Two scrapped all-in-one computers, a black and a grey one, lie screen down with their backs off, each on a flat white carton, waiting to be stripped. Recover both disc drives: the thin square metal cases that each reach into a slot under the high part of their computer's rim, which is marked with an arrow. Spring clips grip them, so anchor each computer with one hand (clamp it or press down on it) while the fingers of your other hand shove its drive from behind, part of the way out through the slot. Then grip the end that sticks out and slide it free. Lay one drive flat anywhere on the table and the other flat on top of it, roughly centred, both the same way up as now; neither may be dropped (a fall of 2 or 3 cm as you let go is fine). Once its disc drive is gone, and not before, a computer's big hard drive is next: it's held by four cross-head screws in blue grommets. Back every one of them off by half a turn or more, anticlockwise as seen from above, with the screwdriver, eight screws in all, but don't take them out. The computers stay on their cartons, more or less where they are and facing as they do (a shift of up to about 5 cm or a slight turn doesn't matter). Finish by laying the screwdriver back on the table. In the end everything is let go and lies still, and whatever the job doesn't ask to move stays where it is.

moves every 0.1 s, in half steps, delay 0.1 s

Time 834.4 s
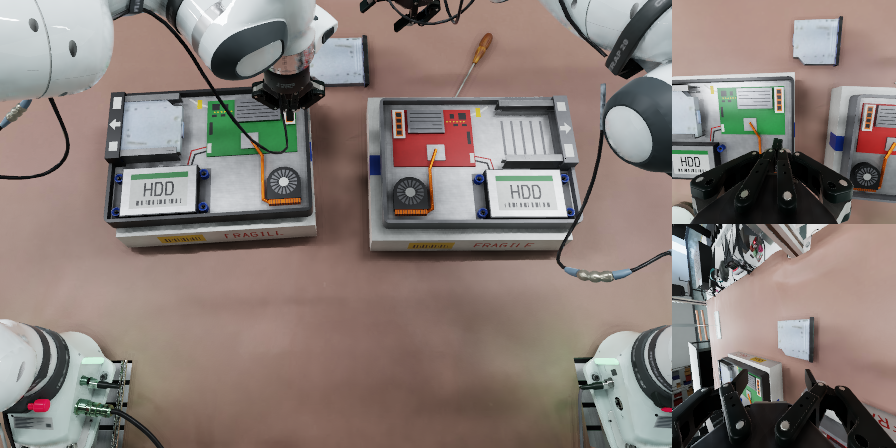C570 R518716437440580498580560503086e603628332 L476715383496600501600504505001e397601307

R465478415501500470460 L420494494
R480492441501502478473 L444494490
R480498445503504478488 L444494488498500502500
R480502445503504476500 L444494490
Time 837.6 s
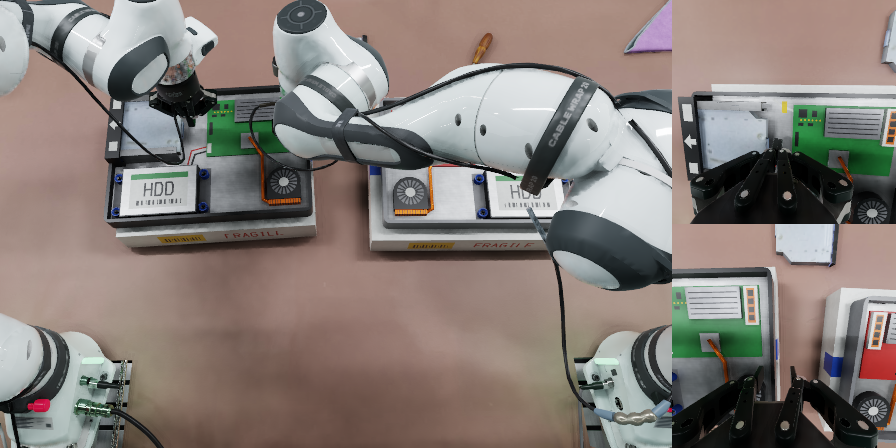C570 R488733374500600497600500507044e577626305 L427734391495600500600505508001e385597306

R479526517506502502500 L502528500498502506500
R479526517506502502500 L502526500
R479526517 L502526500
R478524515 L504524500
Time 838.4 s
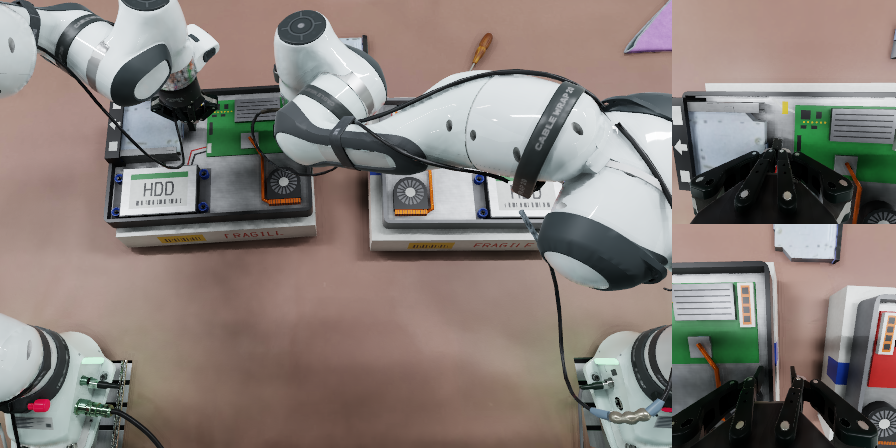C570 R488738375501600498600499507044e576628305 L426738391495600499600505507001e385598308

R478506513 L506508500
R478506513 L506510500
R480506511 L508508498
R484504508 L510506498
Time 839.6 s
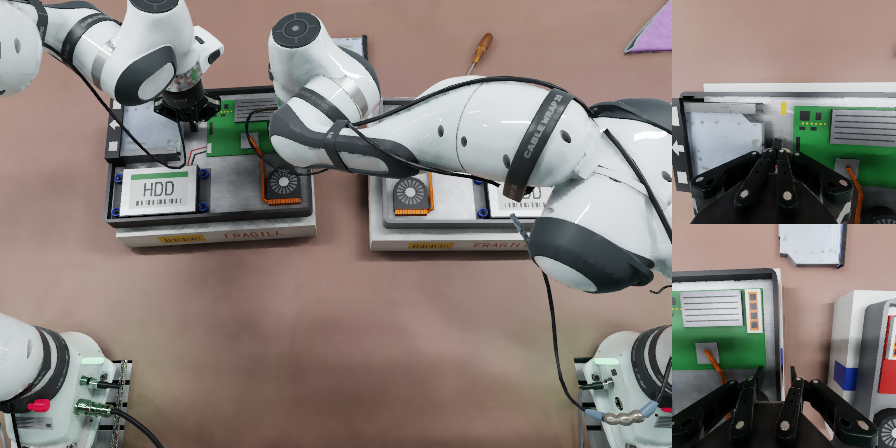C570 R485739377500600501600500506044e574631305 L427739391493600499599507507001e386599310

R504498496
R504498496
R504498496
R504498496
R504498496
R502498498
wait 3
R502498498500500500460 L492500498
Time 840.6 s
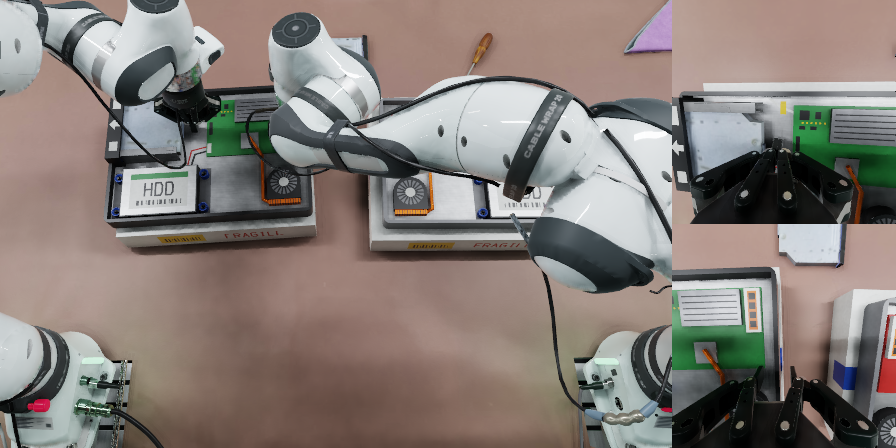C570 R485739376500600500600500506044e574631305 L427739391493600499599508507001e386599310

R502498498500500500460 L486500498
R502498498500500500460 L480500497
R502498498500500500472 L474500497
R502500498500500500488 L470500495
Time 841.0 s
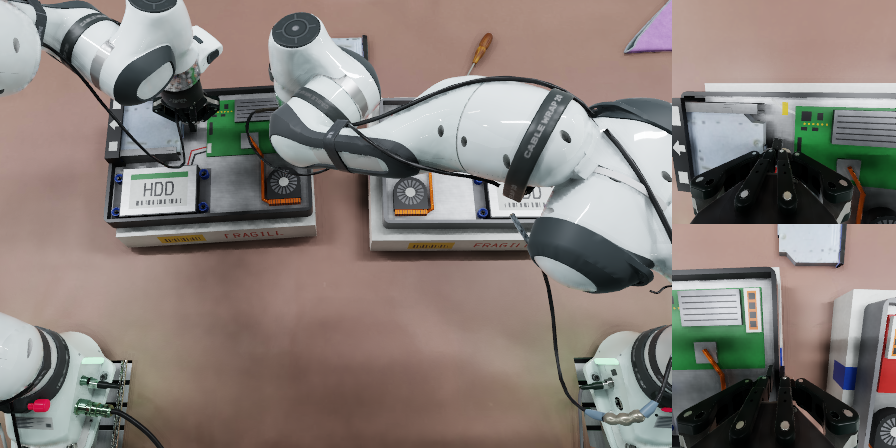C570 R485739376500600500600500506008e574631305 L426739391492600499599508508001e385599310

R502502498500500500492 L470498493
R506502500500500500492 L470496493
R510502500500500500492 L466494493
R514502500 L458494491
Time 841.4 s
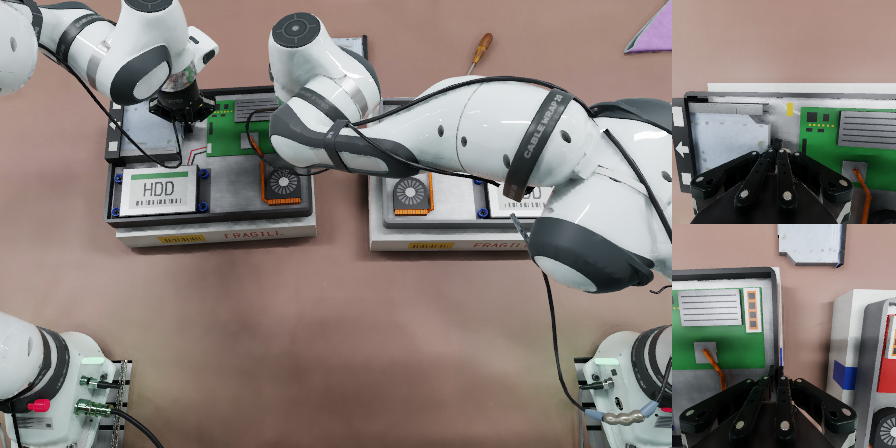C570 R485739376500600500600500506008e574631305 L424739391492600498599508508001e385599310

R518502499 L448494492
R522502499 L434494490
R526502499 L420494491502502500500
R526502499 L402494489
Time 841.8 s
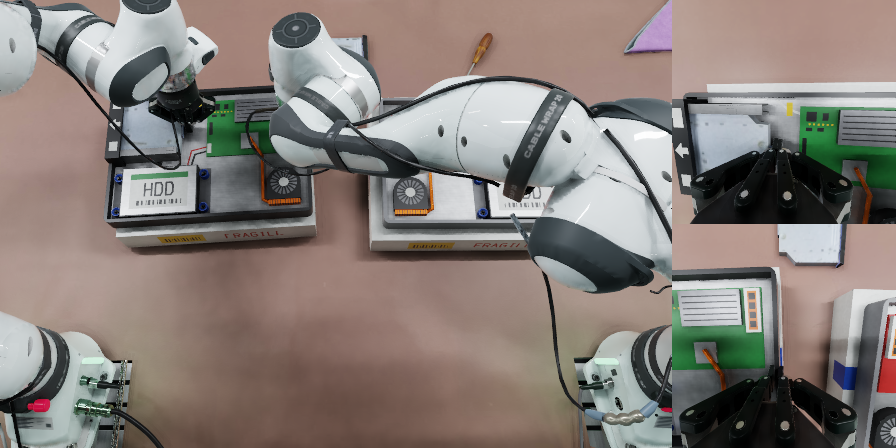C570 R485739376500600500600500506008e574631305 L424739391493600499600507506000e385599309

R528502499 L390494487
R532502499 L379494486
R532502499 L383496484
R534502499 L393498481
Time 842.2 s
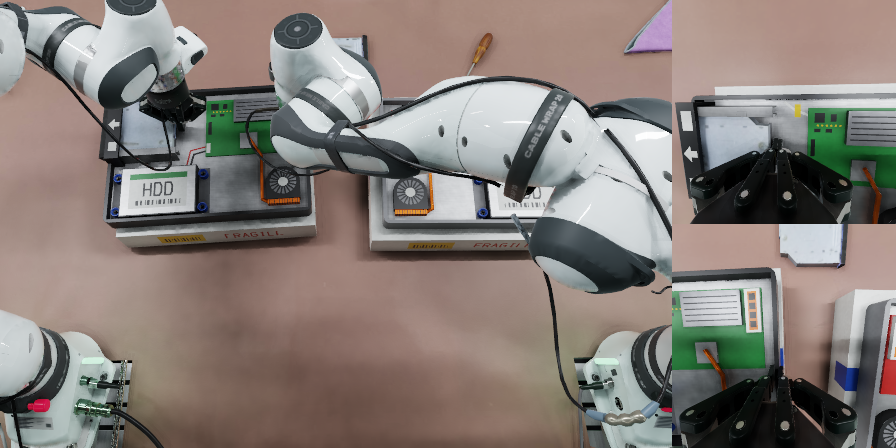C570 R485739377499600501600501506008e574630305 L418739391494600500600506506000e383598308

R534502499 L405498481
R534502499 L431494482
R534502499 L456490485
R534502499 L464490485
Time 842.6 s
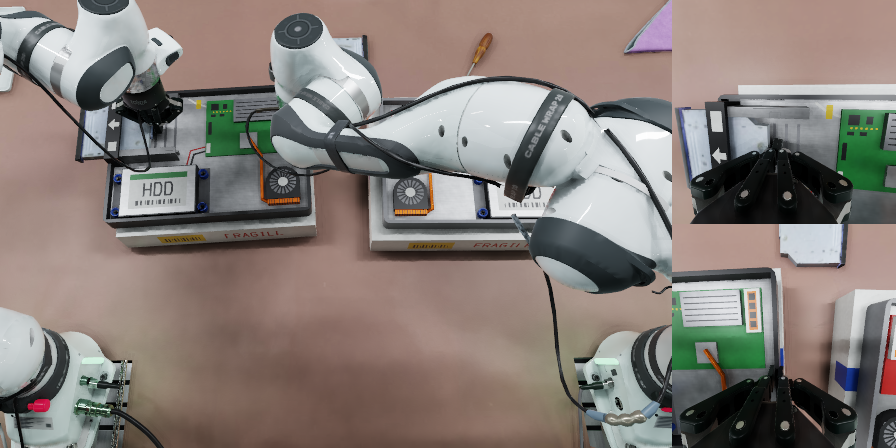C570 R485739377498600501600501506008e574630305 L408740390492600498599508507001e381597307

R534502499 L464490487
R534502499 L468490489
R534502499 L472490489
R534502499 L478490491
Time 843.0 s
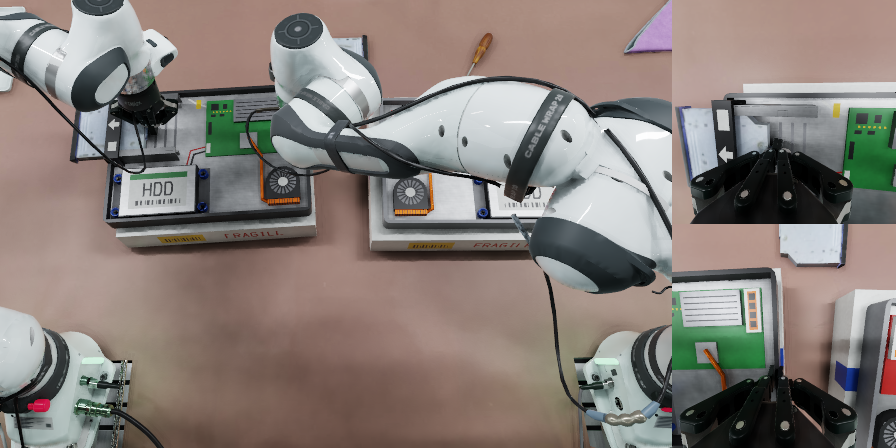C570 R485739377498600501600502506008e574630305 L406740390492600498599508507001e380597306

R534502499 L482490491
R534502499 L482490493
R534502499 L482490493
R534502499 L484490493
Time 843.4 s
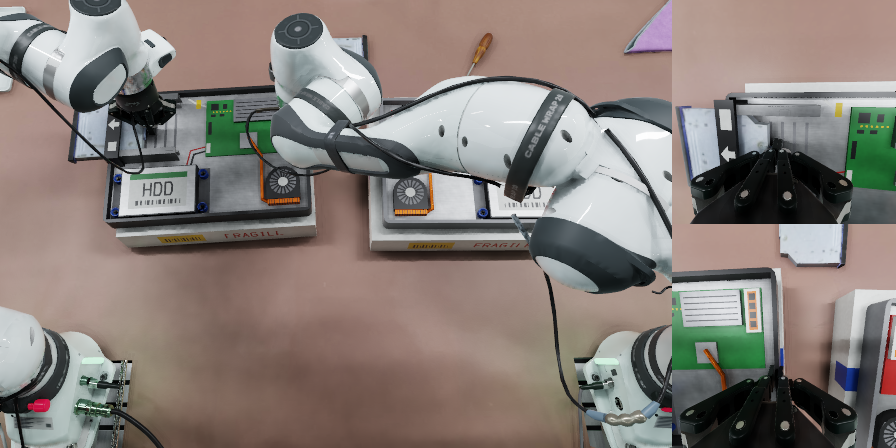C570 R485739377498600501600502506008e574630305 L404740390492600498599508506001e380596305

R534502499 L490492492
R534502499 L498496494
R534502499 L504500496
R534502499 L508502500
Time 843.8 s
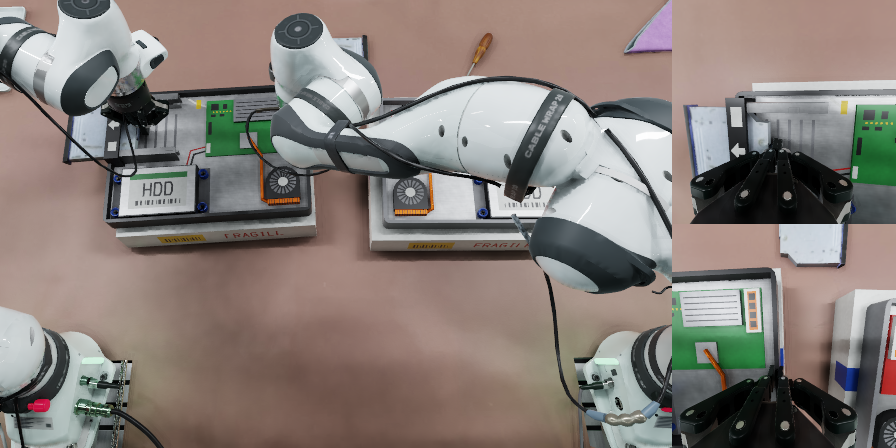C570 R485739377498600501600502506008e574630305 L402738389492600500600508506001e379595303

R534502499 L508504502
R534502499 L508504502
R534502499 L508504502
R534502499 L508504502
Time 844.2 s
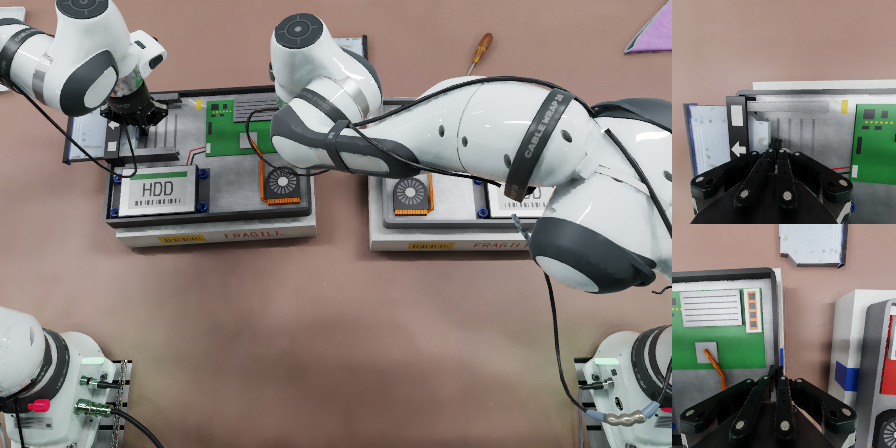C570 R485739377498600501600502506008e574630305 L402738388492600500600508506001e379595303

R534502499 L508504502
R534502499 L508504504
R534502499 L506504504
R534502499 L504504504
R534502499 L502504504
R534502499 L502504504
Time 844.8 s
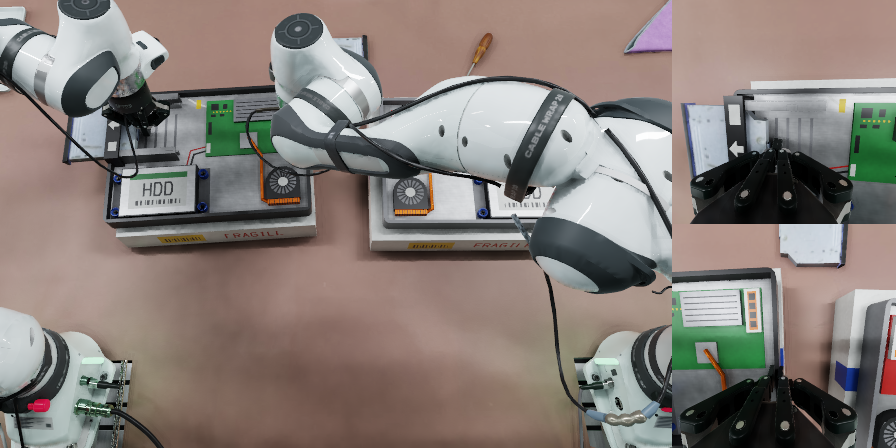C570 R485739377498600501600502506008e574630305 L403739388493600499600507506001e379595303

R534502499 L502504504
R534502499 L502502504
R534502499 L502502506
R534502499 L502500506
R534502499 L500500504
R534502499
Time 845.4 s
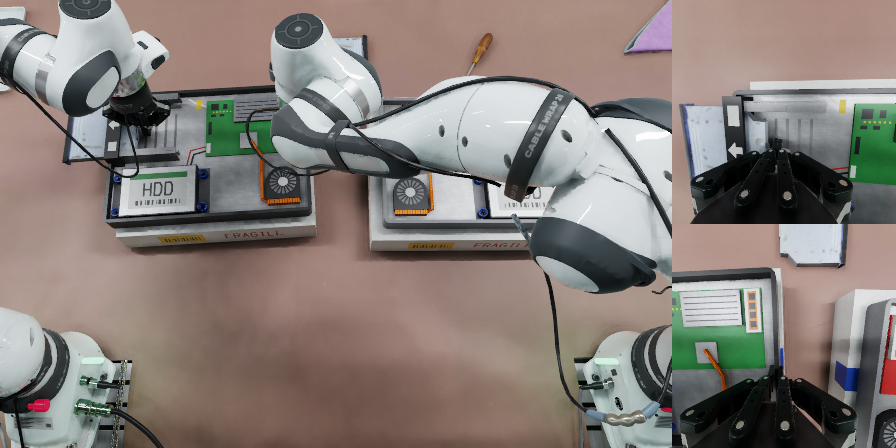C570 R485739377498600501600502506008e574630305 L403739389493600499600507506001e379595303

R534502499
R534502499
R534502499
R522500499 L502468500502500490500
R512500500 L506438500503498480500
R502500500 L504410500507498472500
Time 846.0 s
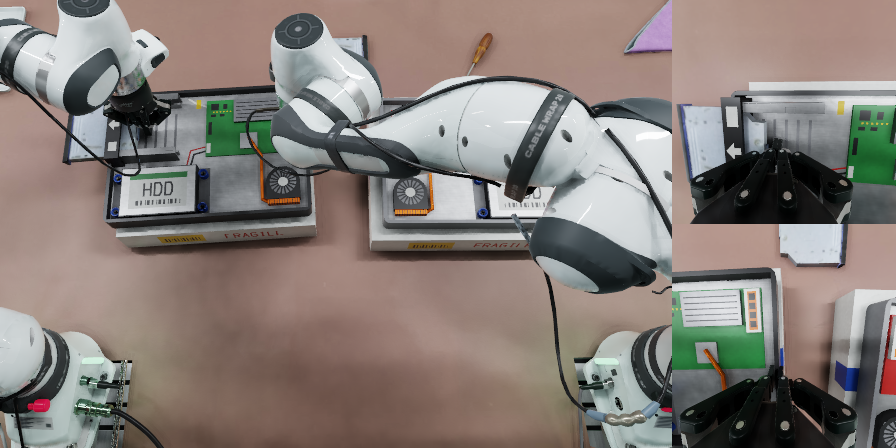C570 R485739377498600501600502506008e574630305 L405738389498600499600502507001e379595302

R500500500 L494414496507500480500
L468414487509498474500
L449422474509496466500
L421444466511496460540
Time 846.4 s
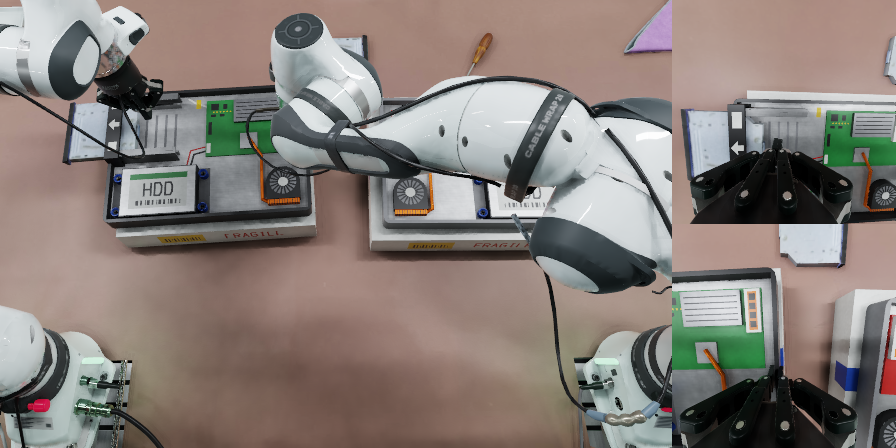C570 R485739377498600501600502506008e574630305 L406726392515599503598485509001e377592295

L395462463511496458540
L407478463509496470540
L411486463507496470540
L419486467507496466534
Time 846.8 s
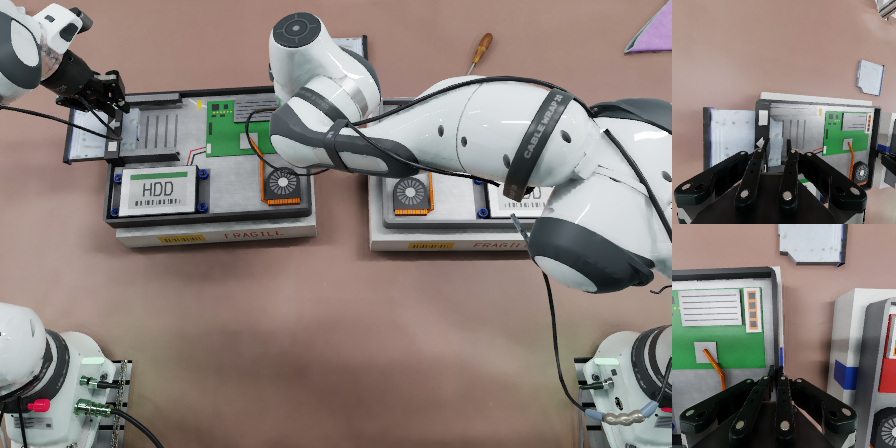C570 R485739376500600500600500506008e574631305 L392723391534594508593465511041e374591289

L435486470507498470521
L425486470507498468508
L421486472509496464500
L433488474507498468500
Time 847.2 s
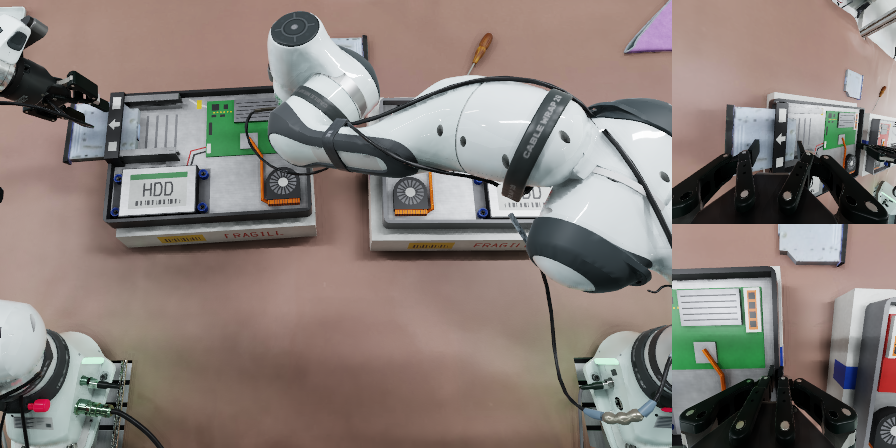C570 R485739376500600500600500506008e574631305 L382722388550585512585448511062e370591289

L425492478507498466500
L421496482507496462500
L434500490505498466500
L424508492507496462500
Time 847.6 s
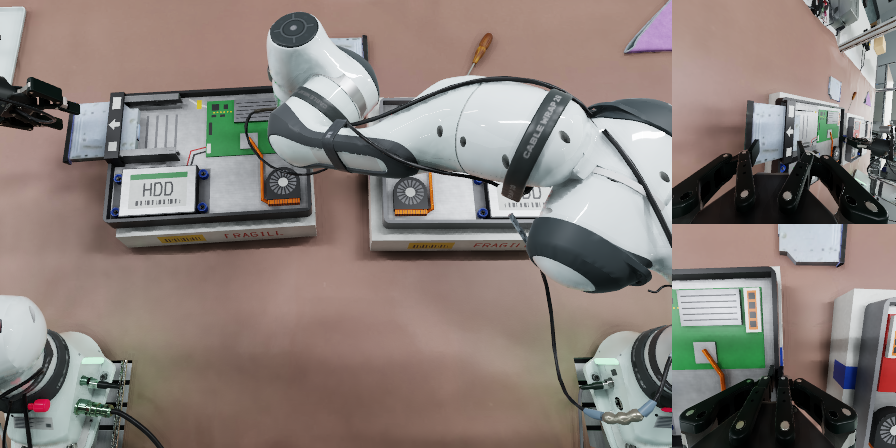C570 R485739376501600500600499506008e574631305 L371720385565574517574433510062e365592291

L422514494507496458500
L430528494508496450500
L436544496508496448500
L454562499508494446500
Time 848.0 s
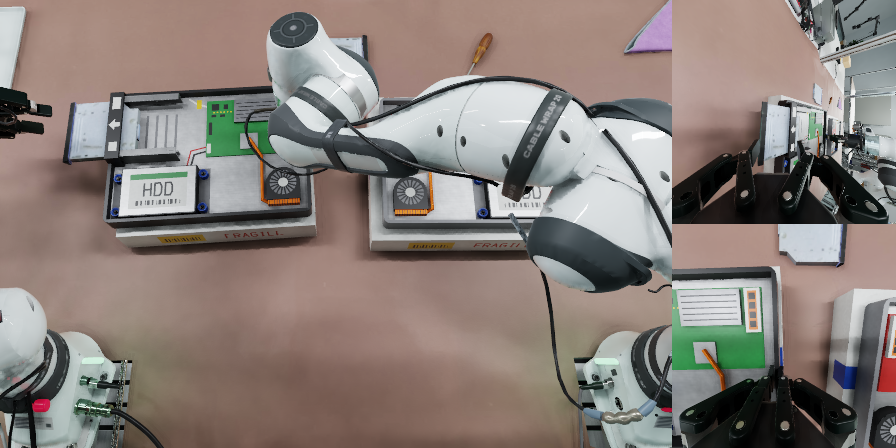C570 R485739376501600500600499506008e574631305 L361721384579557523556418508062e358597302

L470576501508496446500
L494576502508496444500
L508572504510496444500
L530550505508496450500
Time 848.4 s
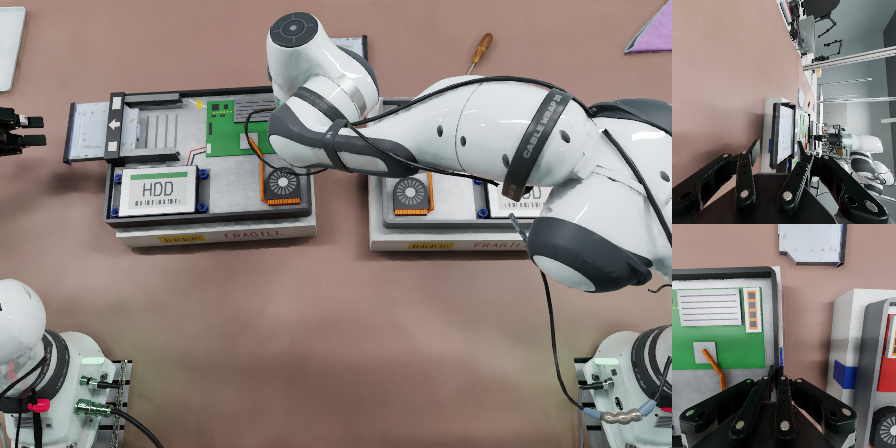C570 R485739376501600500600499506008e574631305 L358731384590533528532406506062e347609317

L546528507509496456500
L540506507505498470500
L540490505505498476500
L536482503505498480500
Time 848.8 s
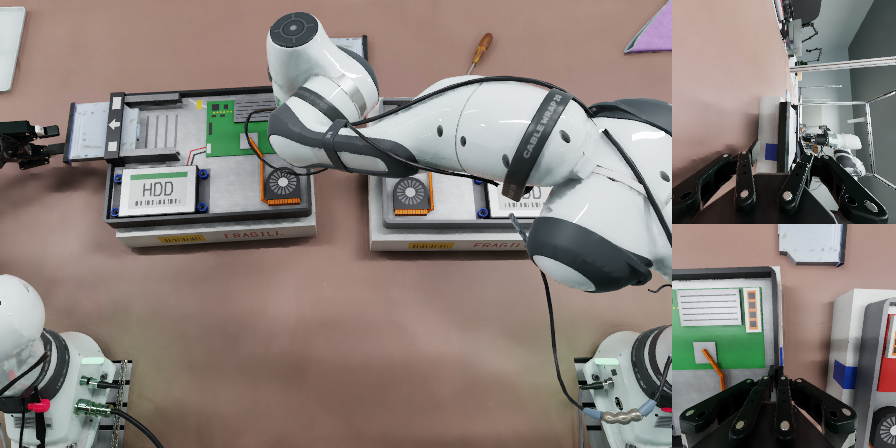C570 R485739376501600500600499506008e574631305 L364738385594516529516401504062e340619326

L536480499505496480500
L526484495503496482500
L524488493503496484500
L522488491503496484500
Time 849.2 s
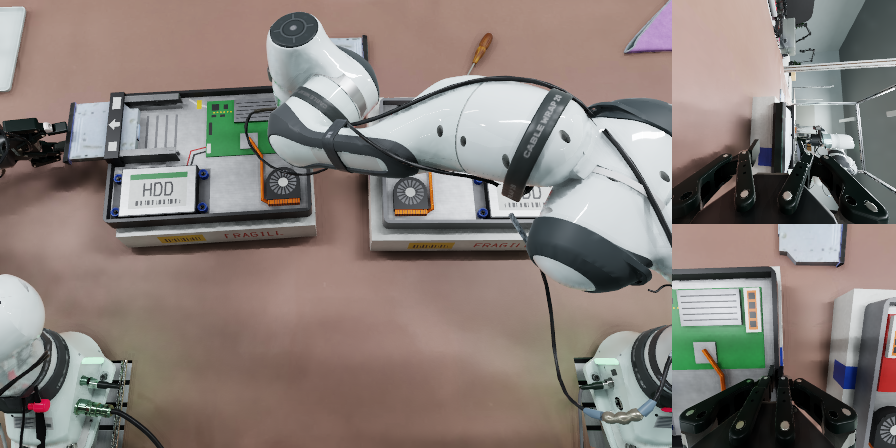C570 R485739376501600500600499506008e574631305 L368736386595510530510401502062e340621328

L524488491503496484500
L524488491503496484500
L526488491502496484500
L526488491502496484500
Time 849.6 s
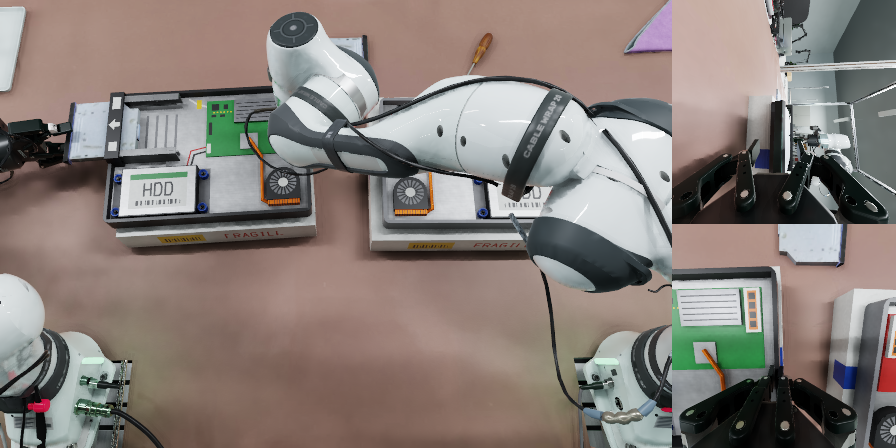C570 R485739376501600500600499506008e574631305 L370737386595506530506400501062e339623329

L520488491502496486500
L514488492502496490500
L508486492502496492500
L504484492502498492500
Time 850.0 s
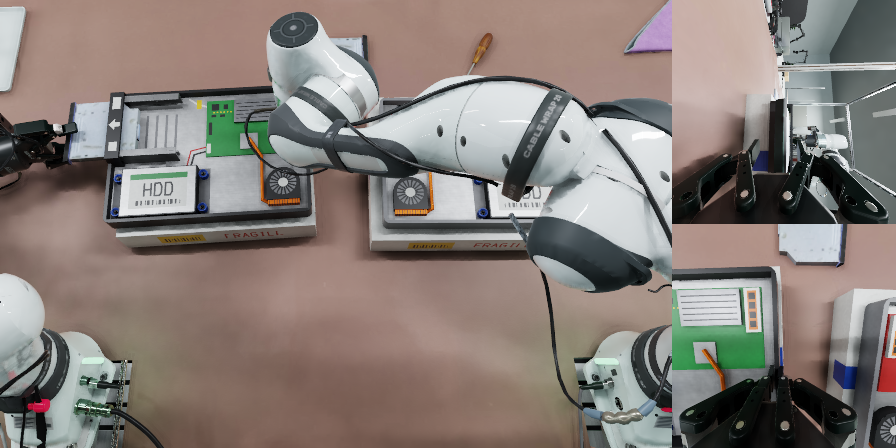C570 R485739376501600500600499506008e574631305 L372737386595503531503400501062e339624330

L504484490502498492500
L506484490502498492500
L504488490502498494500
L504492490
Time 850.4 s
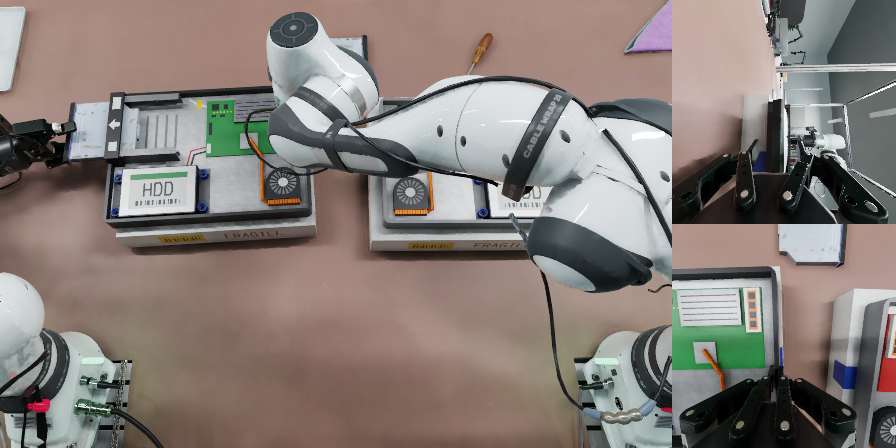C570 R485739376501600500600499506008e574631305 L372735386595501532501400500062e338624329

L504496490
L504498494
L504498496
L504498498
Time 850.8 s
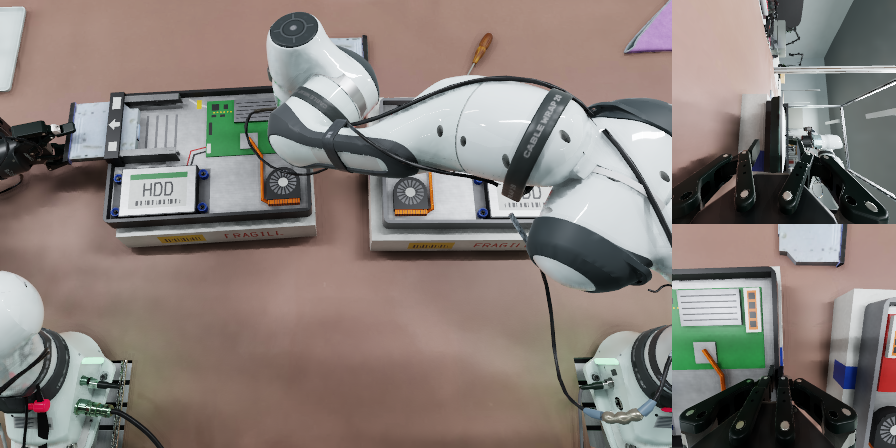C570 R485739376501600500600499506008e574631305 L373735386595499533499400500062e337624329

hold
hold
hold
hold
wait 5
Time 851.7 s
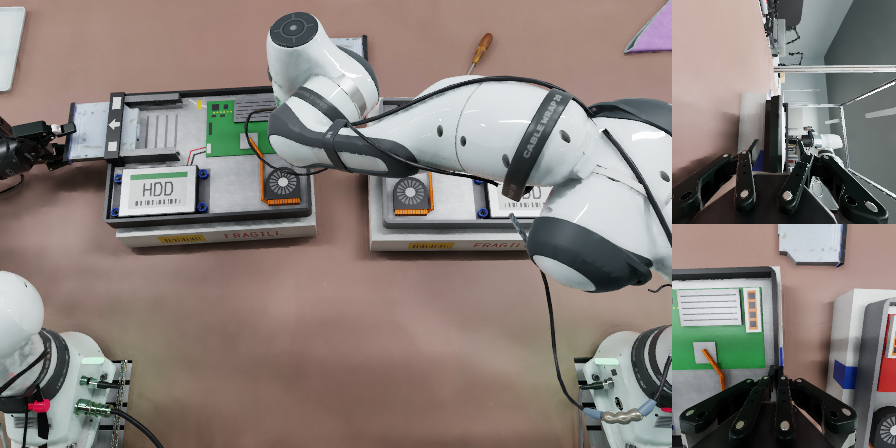C570 R485739376501600500600499506008e574631305 L373735385595499532499400500062e337624329

hold
hold
hold
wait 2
L500504498498500500460
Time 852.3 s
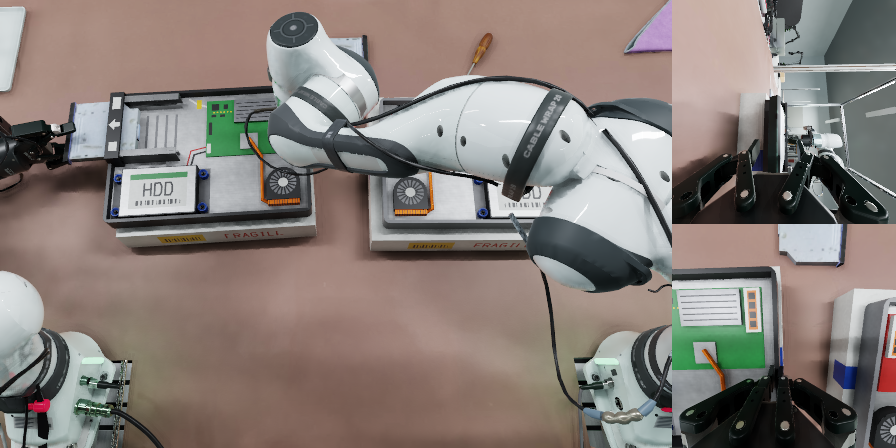C570 R485739376501600500600499506008e574631305 L373735385595499532500400499062e337624328

L500504498498500500460
L498504498498500500460
L498504498498500500460
L498502500498500500472
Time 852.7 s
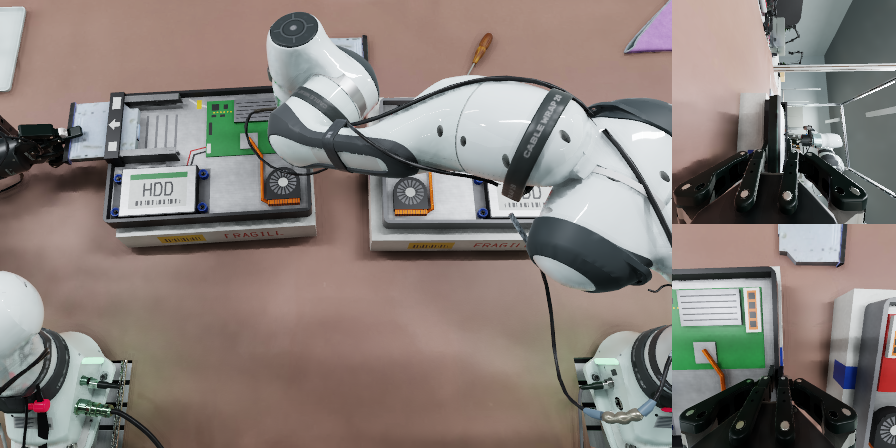C570 R485739376501600500600499506008e574631305 L373735385595500532500400499022e337624328

L498502500498500500479
L498502500498500500483
L498502500498500500483
L498502500498500500483
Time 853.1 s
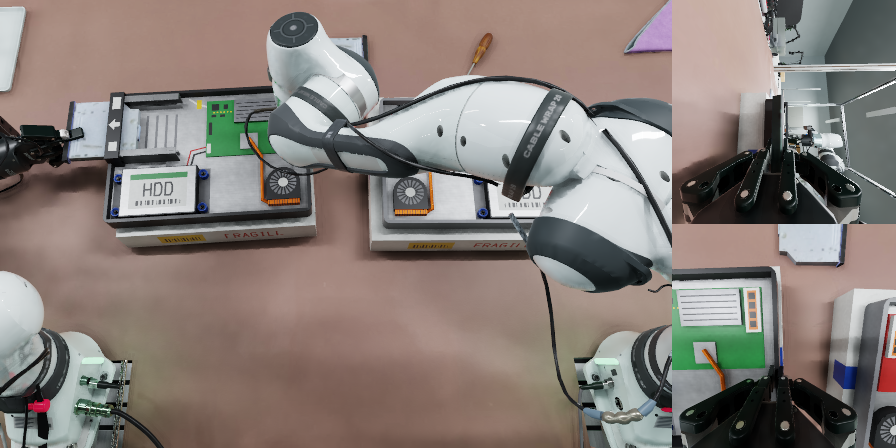C570 R485739376501600500600499506008e574631305 L373735385595500531500400500018e337624328

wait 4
L476500499
L456500497
L434500498
L420498498
L412496499
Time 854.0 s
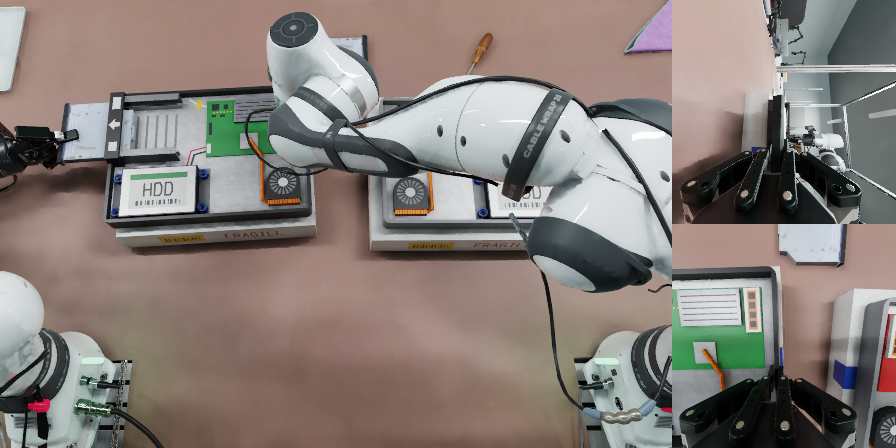C570 R485739376501600500600500506008e574631305 L368735384595503531502400502018e336624328

L410496499504498494490
L414496501506500492490
L420496502506500490490
L426470512506502492490
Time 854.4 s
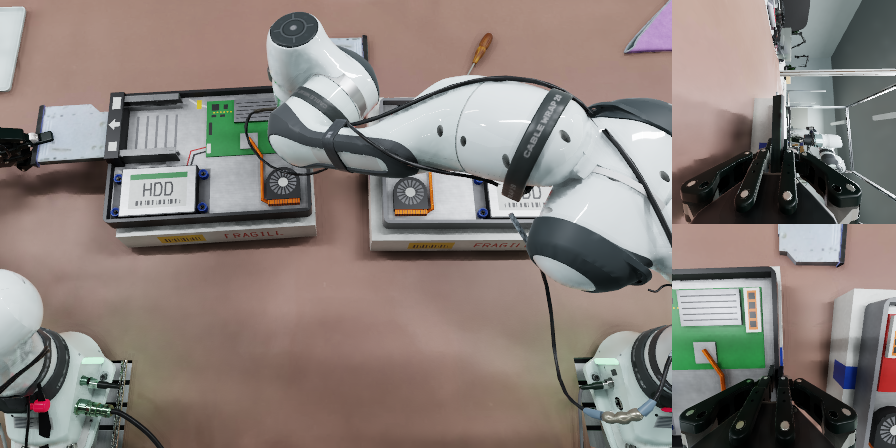C570 R485739376501600500600500506008e574631305 L355735383594505533504400503018e332625326

L429444524506502494490
L457404541506504500490
L484372557506504504490
L532360569506504510490
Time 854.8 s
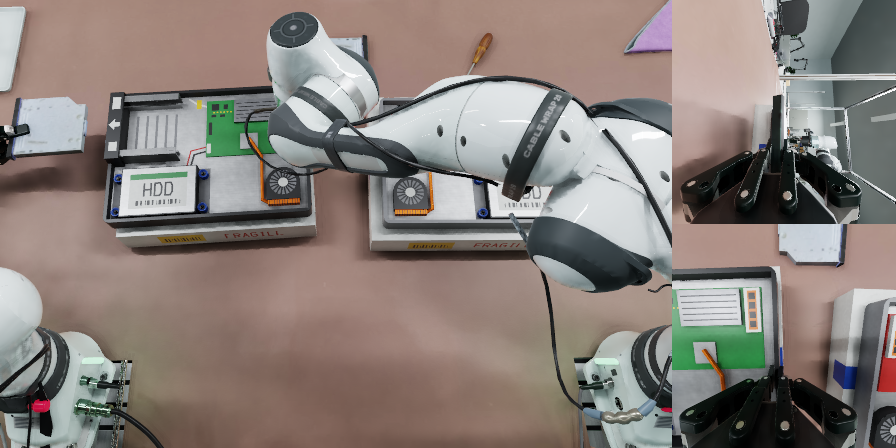C570 R485739376500600500600500506008e574631305 L346728388594506533505400503018e332623324

L570360576504504512490
L596400571504502512490
L608438563504500510490
L606466557504496506490
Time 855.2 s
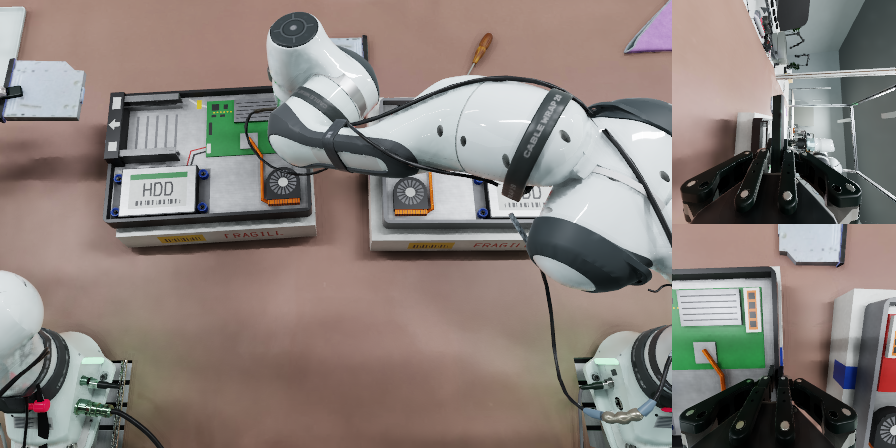C570 R485739376500600500600500506008e574631305 L356712398595514528514401502018e341613320

L577482542504494502490
L571486544504494500490
L571484546506492500490
L582480553506492502490
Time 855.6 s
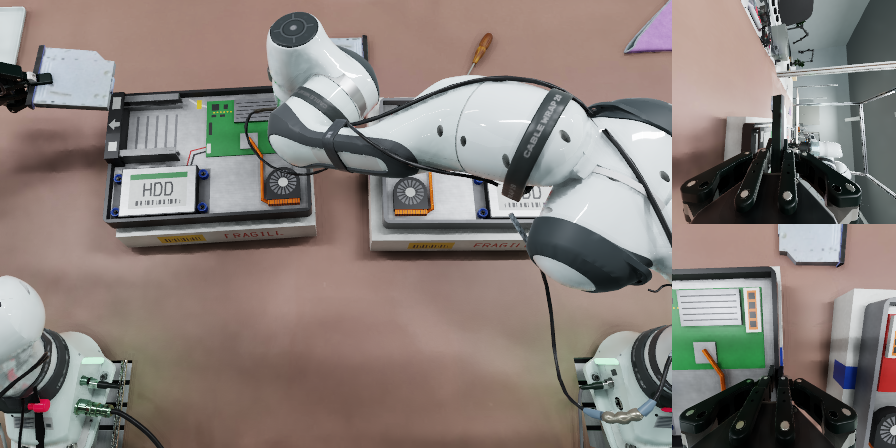C570 R485739376500600500600500506008e574631305 L367713402594518527518402503018e348609319

L572478548506494502490
L578476548504496502490
L578476550504496502490
L584476553504494502490
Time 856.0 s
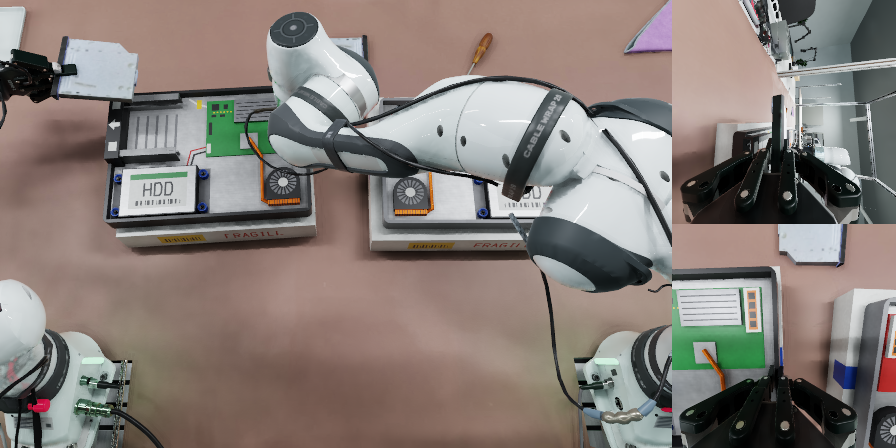C570 R485739376500600500600500506008e574631305 L378713408594522527522402502018e352607319

L571478546504494500490
L575478546504494500490
L577480546504494502490
L586480551504494502490
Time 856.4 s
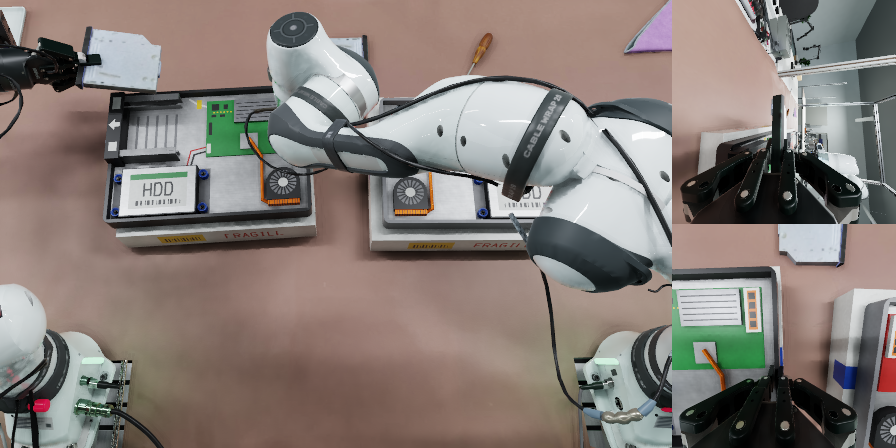C570 R485739376500600500600500506008e574631305 L389713413593525527525403502018e357606320

L573478544504496500490
L579478544504496500490
L579480546504496500490
L588482551504496500490
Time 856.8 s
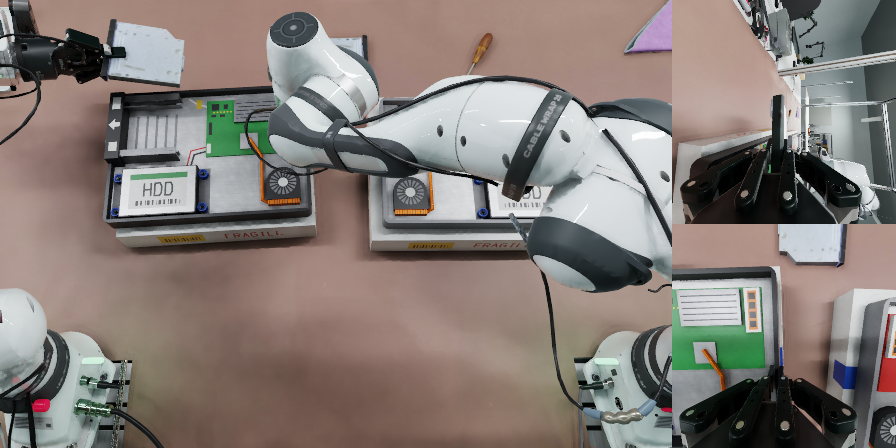C570 R485739376500600500600500506008e574631305 L400713417592528527529404503018e361606320

L573480546506496500490
L578480550506496500490
L580482552504496498490
L590482555504496498490
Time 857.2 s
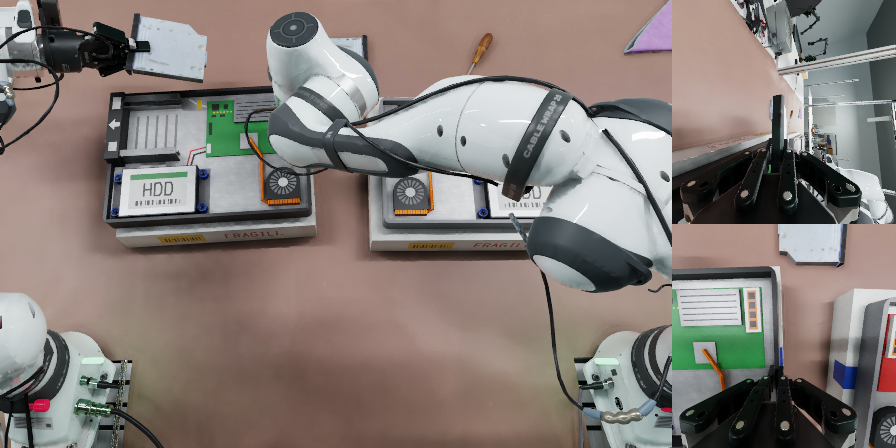C570 R485739376500600500600500506008e574631305 L411714421591531526532405502018e365606321

L576482550
L582488551504496498490
L584492553
L594496557504496498490
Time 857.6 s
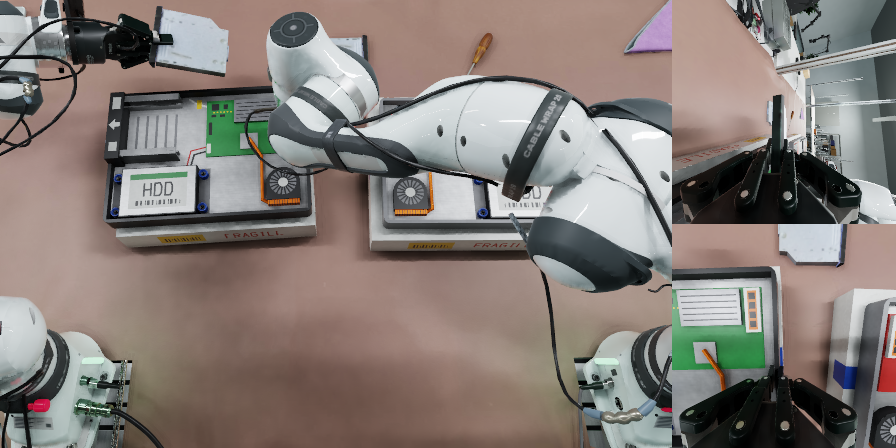C570 R485739376500600500600500506008e574631305 L422713425590534527535406502018e369606321

L580498552
L584502553
L588504555502498496490
L596506557
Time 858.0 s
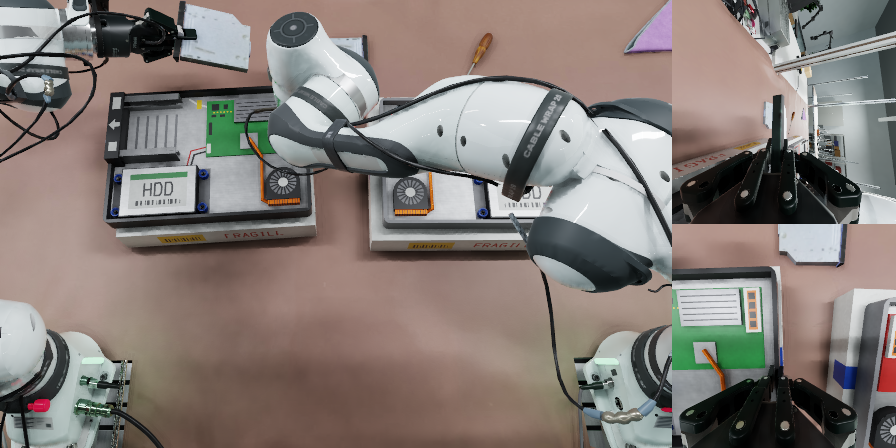C570 R485739376500600500600500506008e574631305 L433714428589536526537407501018e373607323

L584502553502498494490
L590504553502496494490
L592504553502496494490
L600506555502496494490
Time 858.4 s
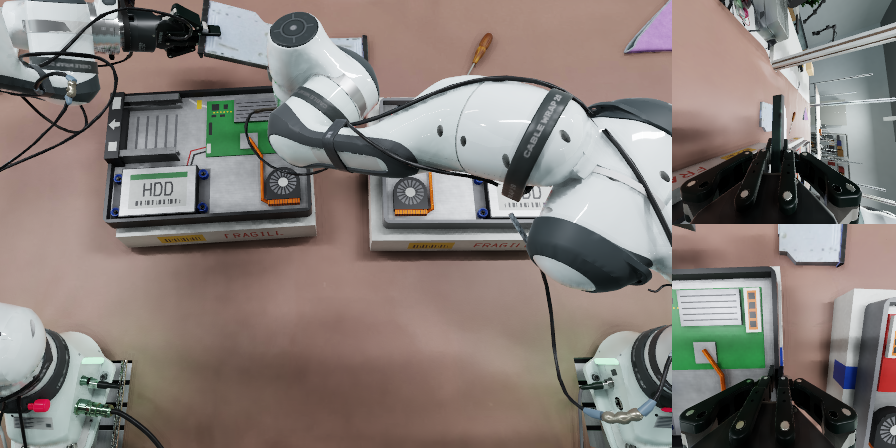C570 R485739376500600500600500506008e574631305 L444716432589538526539408501018e377610326

L586504549502496494490
L590504551502496494490
L592504553502496494490
L600506555502496494490
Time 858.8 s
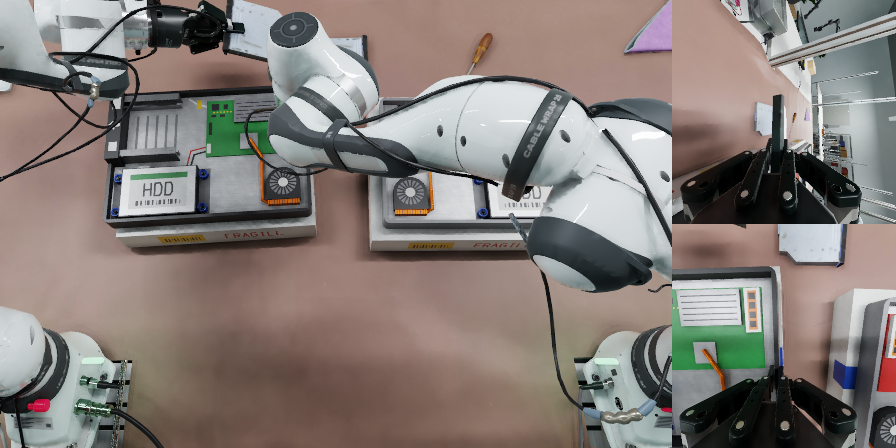C570 R485739376500600500600500506008e574631305 L455717435588540525541409501018e381613329

L586504551502496492490
L590510549502496492490
L594516549502496492490
L602520551502496492490
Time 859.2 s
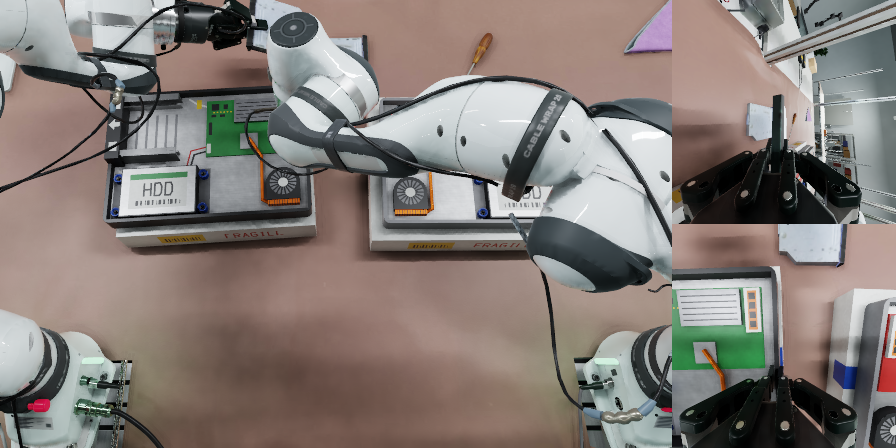C570 R485739376500600500600500506008e574631305 L466719438587542525543410500018e386617332

L581514545500496492490
L581526541500496492490
L579536538500496492490
L579542536502496492490
